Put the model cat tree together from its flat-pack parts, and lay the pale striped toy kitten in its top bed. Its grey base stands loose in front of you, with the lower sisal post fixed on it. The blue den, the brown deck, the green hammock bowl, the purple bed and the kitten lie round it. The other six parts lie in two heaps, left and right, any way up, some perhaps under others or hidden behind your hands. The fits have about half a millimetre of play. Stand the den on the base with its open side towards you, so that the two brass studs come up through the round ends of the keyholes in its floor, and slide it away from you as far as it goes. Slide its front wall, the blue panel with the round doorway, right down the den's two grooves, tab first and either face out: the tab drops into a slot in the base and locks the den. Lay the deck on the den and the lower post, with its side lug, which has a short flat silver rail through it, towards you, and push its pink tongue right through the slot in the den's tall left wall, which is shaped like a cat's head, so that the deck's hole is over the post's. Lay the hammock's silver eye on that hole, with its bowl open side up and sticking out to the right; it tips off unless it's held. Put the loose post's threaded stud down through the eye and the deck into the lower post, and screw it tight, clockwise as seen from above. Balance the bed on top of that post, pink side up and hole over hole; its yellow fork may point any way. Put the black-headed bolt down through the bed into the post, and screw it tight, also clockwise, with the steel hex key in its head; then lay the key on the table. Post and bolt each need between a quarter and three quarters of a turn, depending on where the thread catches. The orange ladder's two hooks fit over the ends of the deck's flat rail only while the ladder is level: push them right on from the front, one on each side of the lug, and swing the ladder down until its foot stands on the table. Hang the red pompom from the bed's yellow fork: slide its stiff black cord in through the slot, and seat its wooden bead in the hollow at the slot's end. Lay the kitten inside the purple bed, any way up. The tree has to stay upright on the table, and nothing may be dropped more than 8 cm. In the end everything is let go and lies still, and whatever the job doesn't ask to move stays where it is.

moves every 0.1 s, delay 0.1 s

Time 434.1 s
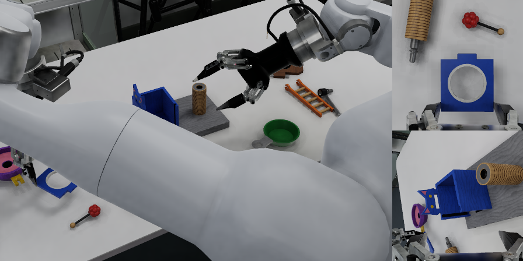C541 R501674474416554496553584514088e652647444 L434691439497600503445501416065e446576355

R504505498523489501500 L540476524521510519490
R505507497524488501500e512487502 L547475524522511520490
R503506496523488501500e512482504 L547476524522511520490e498497486
R505507498523489500500 L547478523522512520490e499502497
R504505497523488501500 L547479522522511519490
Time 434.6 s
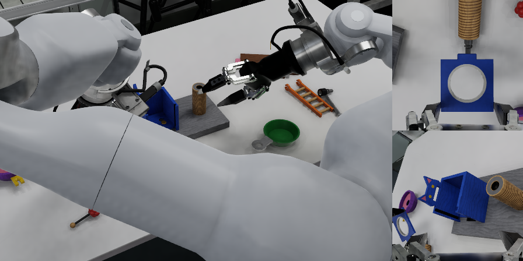C541 R503676474415552502544569558088e656642445 L451678454465582545431509428065e446571348

R504506497523488501500 L547481521521511520490
R505508497523489500500e510480505 L546482521520511520490
R504507497524489501500e510478506 L545484520520510520490
R504506498524488501500 L543483521521510521490e510531550
R504507497523488501500 L543485521520510521490e499561538
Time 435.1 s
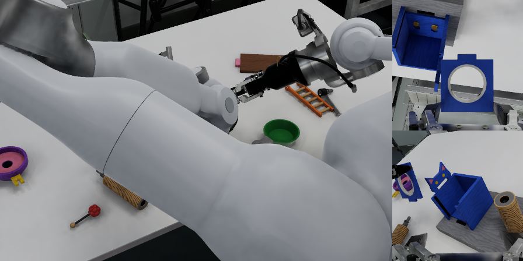C541 R504678473413549507527536589088e660636445 L471664467451539578416505445065e451576364

R504505499524489501500 L543485522522509520490e501571535
R504505498520491501500 L534498518517507514490e505560528
R503504497517492501500 L521514511510504508490e499559510
R503503498512494500500 L506518504503501503490
R502502499508495500500 L498514500
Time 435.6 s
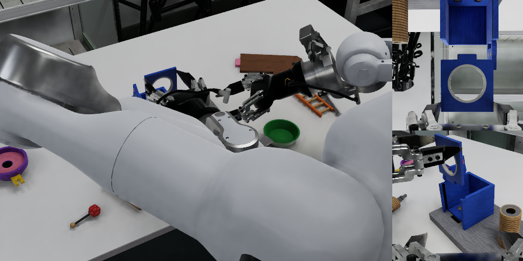C541 R505681472411545509512503599088e662634445 L483664474454510588411499454065e451599375

R500500500505497500500 L499504501e495516492
R501501501 Le495514492
hold
L500499502
hold
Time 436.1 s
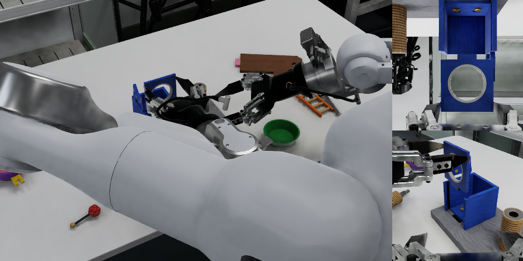C541 R505681471411544508509499600088e662633445 L483665474454510588411499454065e450606372

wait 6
L500503500
L499506500
L499508500501499500490e496524489
L500505500e496523489
L498505498
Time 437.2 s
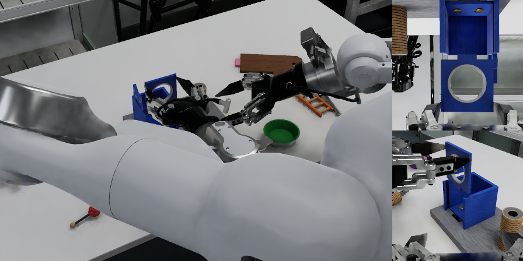C541 R506681471411544509509499600088e662633445 L483667474454509588411499454065e449609371

hold
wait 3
L499500499
Le496510490
Le497510491
hold
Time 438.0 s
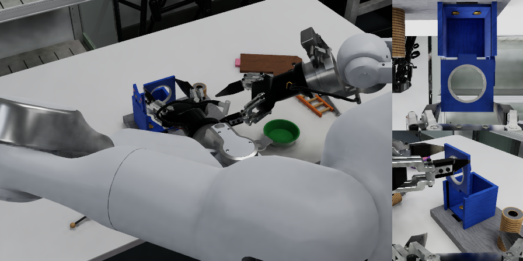C541 R506681471411544509509499600088e662633445 L482667474453509588412499453065e448614368

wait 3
L501502500
L500504500
L501503500e497518487
L501502499e496523482
L498503498
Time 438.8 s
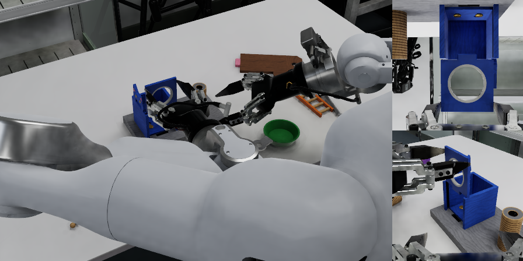C541 R506681471411544509509499600088e662633445 L483668474454509588411499454065e448618365

L500501500
L501501501e499517488
L500501502e499522484
L497503500
L496503500
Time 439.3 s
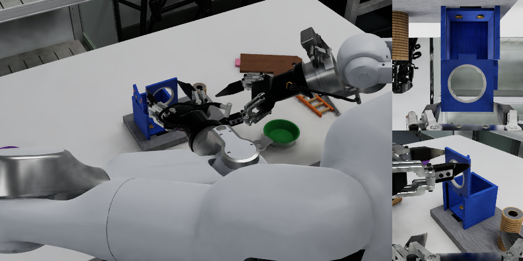C541 R506681471411544509509499600088e662633445 L484668474454509588411500454065e447626360

L497503499e500513488
L497503498e500516485
L497504498
L499505499
L499504499
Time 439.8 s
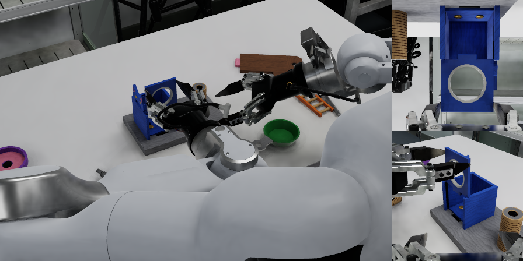C541 R506681471411544509509499600088e662633445 L483668474454508588411500454065e447630356

L499504499e500507494
L499504499e500507494
L498504499
L499504499
L499504499
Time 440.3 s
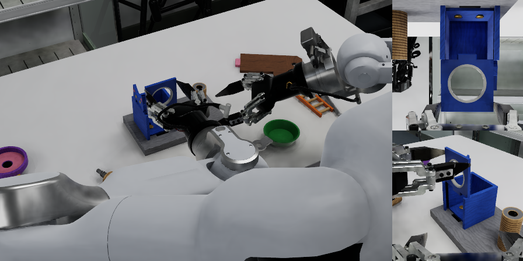C541 R506681471411544509509499600088e662633445 L483668474454508588411500454065e448633355

L499504499
L499504499
L499504499
L499504499
L499504499
L499504499
L499504499
L498502498
L498500497499498501490
L499500497
L499501498e502513491
L501500500e503515489
L500499500
L500496502
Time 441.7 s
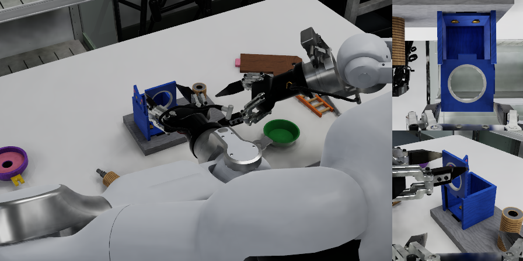C541 R506681471411544509509499600088e662633445 L483669473452509587412498452065e449637353

L500496503
L500496503e502511491
L499496503e503513489
L498498500
L498496500
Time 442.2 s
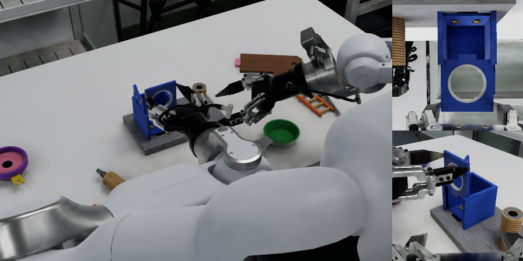C541 R506681471411544509509499600088e662633445 L483670474452509587412498452065e450640350

L499496500
L499496499e502509490
L500497499e503512489
L500498499
L500498500
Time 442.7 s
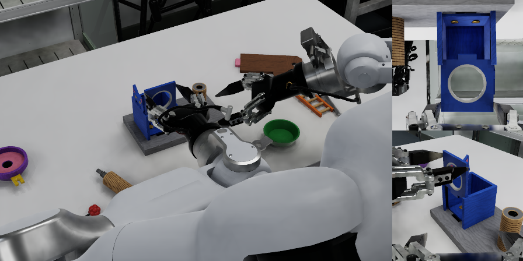C541 R506681471411544509509499600088e662633445 L483670474452509587412498452065e450643348

L500498501
L500498501e503507495
Le503507495
hold
L500498501
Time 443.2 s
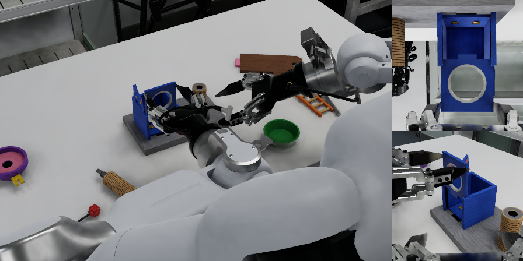C541 R506681471411544509509499600088e662633445 L483670473452509587412498452065e451645347

L500498501
L500498501
L500498501
L500498501
L500498501
L500498501
L500498501
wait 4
L500505500
L500510500
L500515499
L500518499e507514491
L500513499e506514490
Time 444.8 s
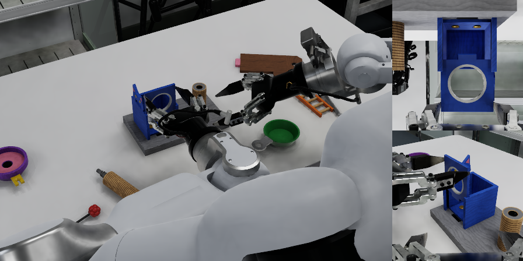C541 R506681471411544509509499600088e662633445 L483673474452507588412499452065e452647346

L500512498
L500510499
L500511499
L501509499e505509493
L501508499e506511492
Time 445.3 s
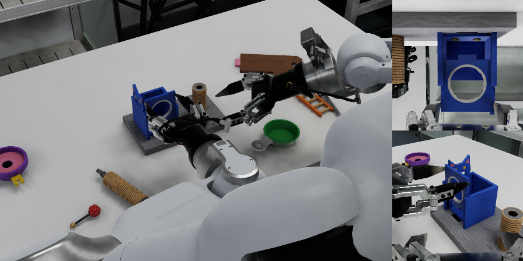C541 R506681471411544509509499600088e662633445 L483676474452508588412499452065e454651344

L500510499
L500510499
L500509499
L501507499499500499514
L501505499499500499512e503505495
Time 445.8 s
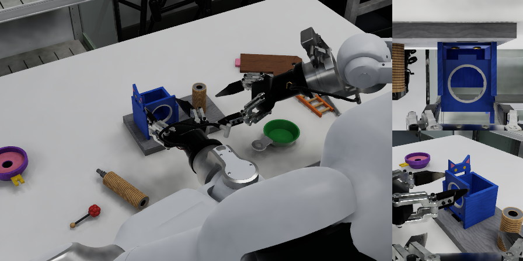C541 R506681471411544509509499600088e662633445 L483679474452508587412499452065e456653342

L501503499499500500510e502504495
L501503499
L501502499
L501502499
L501502499
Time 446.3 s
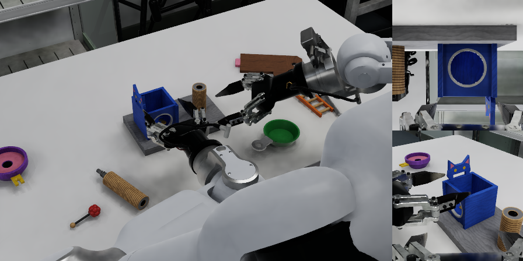C541 R506681471411544509509499600088e663632445 L483680474452509587412499452075e456654342

L501502499
L501502499
L500502499
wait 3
R508503512499500498500
R516505525499500496500
R527508544500502494500
R532509552500501492500
R534510557500501491500
R534509558500502492500
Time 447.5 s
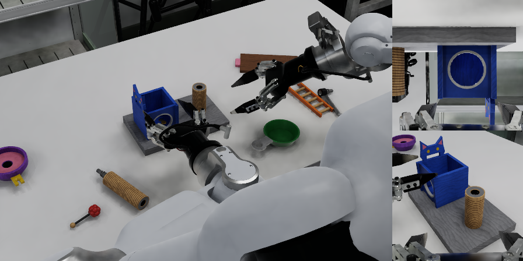C541 R518685489416554507508499600088e664628447 L483680474452509587412499452075e456654342

R535511556500502492500
R535511556499501491500
R534510556499501491500
R533509556500502492500e485501510
R534511555500502492500e482502511
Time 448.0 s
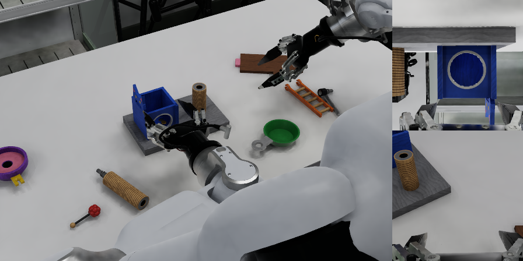C541 R535690515426567507508499600088e659625451 L483680474452509587412499452075e456654342

R534510554499501492500
R530507549499501493500
R526507544499502494500
R518506531500501496500
R513504522500501497500
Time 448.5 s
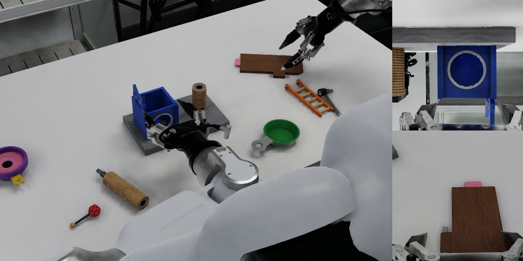C541 R548695536434575506508499600088e650624456 L483680474452509587412499452075e456654342

R507502511
R502500504
hold
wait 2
R484503500
R470505501
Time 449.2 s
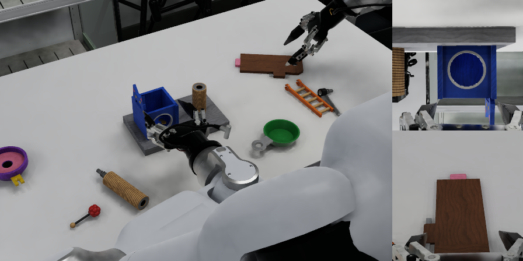C541 R549696539435576507509499600088e645624458 L483680474452509587412499452075e456654342

R463505500
R473511503
R480517504
R489514502
R496508501
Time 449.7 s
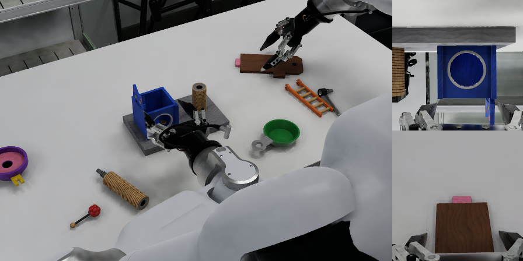C541 R535701539435576506508499600088e636627461 L483680474452509587412499452075e456654342

R498505502
R497504501500500500460
R499502500500500500460
R501501500500500500460
R501501500500500500460
